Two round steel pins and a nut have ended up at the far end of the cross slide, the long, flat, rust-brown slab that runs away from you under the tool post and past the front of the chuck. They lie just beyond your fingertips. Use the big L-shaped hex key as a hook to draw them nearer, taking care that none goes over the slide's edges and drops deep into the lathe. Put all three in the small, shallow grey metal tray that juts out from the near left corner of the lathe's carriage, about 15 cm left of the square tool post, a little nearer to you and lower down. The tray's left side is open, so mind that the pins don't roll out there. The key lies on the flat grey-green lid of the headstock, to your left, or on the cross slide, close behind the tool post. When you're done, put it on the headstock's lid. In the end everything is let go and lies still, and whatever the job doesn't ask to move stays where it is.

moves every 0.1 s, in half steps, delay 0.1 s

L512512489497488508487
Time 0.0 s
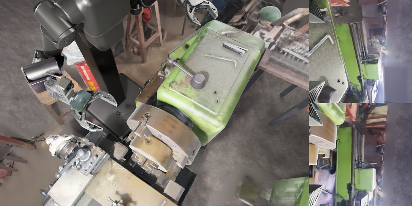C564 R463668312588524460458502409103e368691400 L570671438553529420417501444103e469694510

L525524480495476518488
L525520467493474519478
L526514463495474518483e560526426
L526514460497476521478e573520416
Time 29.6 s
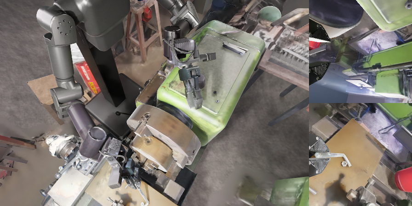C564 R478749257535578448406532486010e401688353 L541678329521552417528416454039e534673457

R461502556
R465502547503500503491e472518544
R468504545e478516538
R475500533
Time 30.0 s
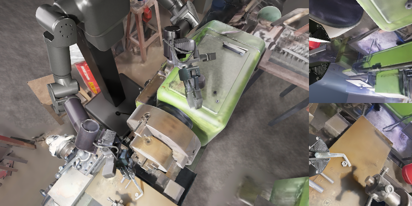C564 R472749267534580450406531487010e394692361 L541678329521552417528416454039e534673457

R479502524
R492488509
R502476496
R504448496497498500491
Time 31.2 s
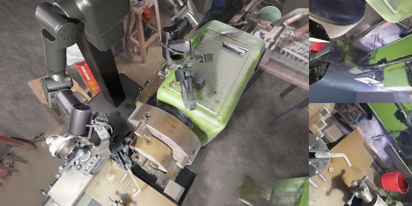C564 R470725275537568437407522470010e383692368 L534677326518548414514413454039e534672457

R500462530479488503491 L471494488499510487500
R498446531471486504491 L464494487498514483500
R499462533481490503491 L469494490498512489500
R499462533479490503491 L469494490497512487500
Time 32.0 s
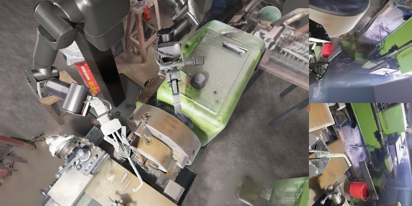C564 R470706286546545424413506451010e367688376 L521675322512543411488411456039e536670456

R506468537480488502491 L474496489498510489500e496500493
R506474540480490502491 L471496488498512489500e495502491
R507456544470488500491 L460496485498516483500
R510474542482488500491 L471496488498510489500
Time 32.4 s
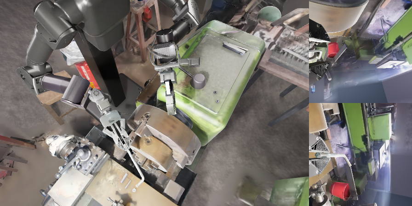C564 R472696292551530419417495445010e360684379 L515674320508541409474413459039e536669455

R509482540480490502491e479486516 L470494487498510489500
R516460545470490500491e478484514 L460494485497516481500
R515480541483492499491 L469496490499512487500
R516484539482492500491 L474496489499512487500
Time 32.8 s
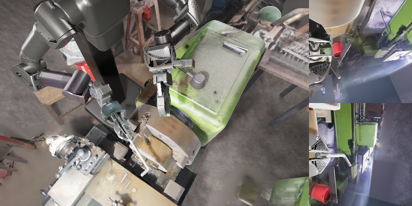C564 R474689300557515419421486441010e355680381 L508673317503539408462415463039e536667453

R521470548470490500491 L461492484498516483500
R529474560467486499491 L459496475498514483500
R531482556470488500491 L468500470497512487500
R521496535482494500491 L481502479499506493500
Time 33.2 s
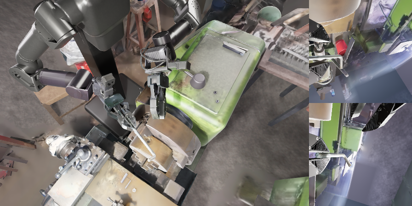C564 R479682309563497422425473440010e353678380 L502672314499537407450419468039e536664449

R520494528484494500491 L491504481499502496500
R520488528480494499491 L491506478500504497500
R520488528483496499491e511510501 L490510480
R517494522489496499491e511510503 L494504481500502497500
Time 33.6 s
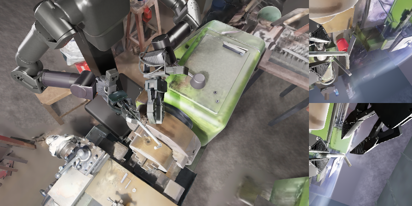C564 R483680316566486426427465441010e355679378 L500674310497537407447421470039e535663446

R509496513493498498491 L492502488
R503500503 L495504488
L495504486
L497506484
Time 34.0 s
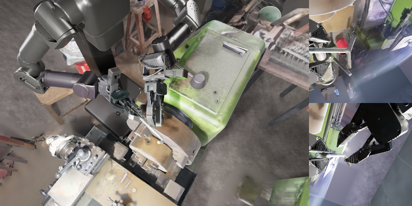C564 R485680318567483428428463442010e356680378 L500674307497537407446421470039e534663444

L498504486
L497506487
L497506487
L495506488
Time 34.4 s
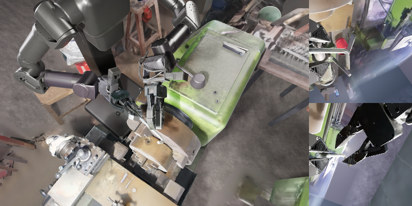C564 R485680318567483428428463442010e356680378 L500675305497537407446421470039e533662442

L496504493
L495502497
L496500498
hold
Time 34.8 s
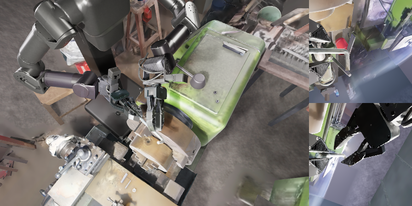C564 R485680318567483428428463442010e356680378 L499676303497537407446421470039e533662441

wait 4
L500500500500500500460
L500500500500500500460
L500500500500500500470
L500498500500500500489
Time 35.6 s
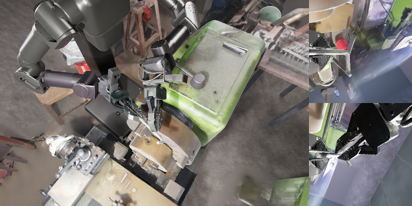C564 R485680318567482428427463442010e356680378 L499676303497537407446422470011e533662441

L500498500500500500489
L500498500500500500489
R501500501501500501531
R501500501501500501531
R500500500500500500525
R499502499500500500510
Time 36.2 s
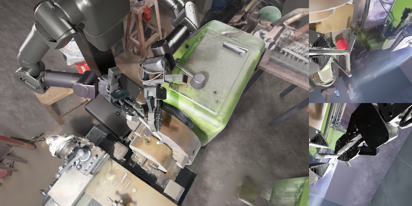C564 R485679318567483428428463442034e356680378 L499676303497538407446422470011e533662441

hold
hold
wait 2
R483504517
R467508535
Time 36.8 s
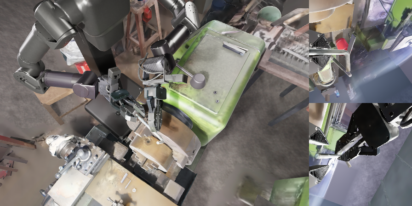C564 R484680319567483428428463442040e355679379 L499676303497538407446422470011e533662441

R459516526505498503505
R456520507511498506505
R455518489511498509505 L519498521502500496490
R457518479512496511500 L539496543505502493490
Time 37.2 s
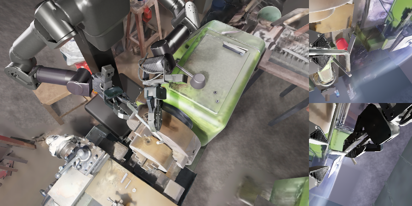C564 R476683322568488427429464440043e348673381 L499676304497538407445422470011e534662442

R458520468515498511500 L559498555506500492490
R460520464515498511500e471458507 L565496555506500492490
R464520462513498512505 L560496556506500492490
R463522458515498514505 L563494556506498489490
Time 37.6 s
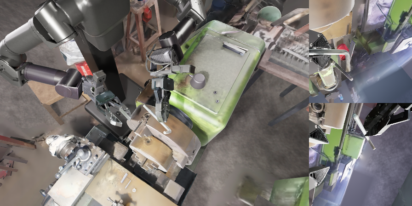C564 R469688315570502428433466434046e342664380 L508675314497541409441426469011e540659451

R468524458516498512506 L558496556508500491490
R471526459516498512500 L558496556506500492490
R475530460516498512500 L560496556506498492490e518492559
R477532456516500512500 L559498557508498491490e515494559
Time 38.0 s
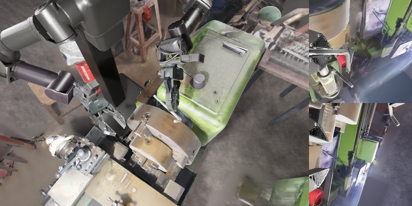C564 R463694307570517431437470428051e339658380 L518673325499545411436431466011e546655462

R480536456516500512505 L558500556509500492490
R483534456515500511500e504502486 L557502559509500492490
R487534455515500511505e508508482 L562496557506498492490
R490534455515500511500 L559498557506498492490
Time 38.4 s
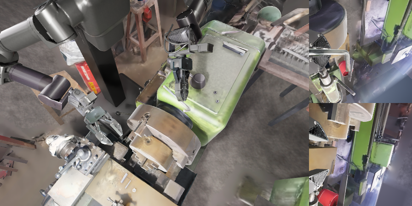C564 R459703300568533435440475424056e339657376 L528673336500550414432437463011e549652473

R494536457515500511500 L559500557508498491490
R495538459515500511500 L559500557508498491490e503488551
R498538459515500511505 L557500559508498491490e500490551
R501538459512502511505 L556508560510496494490
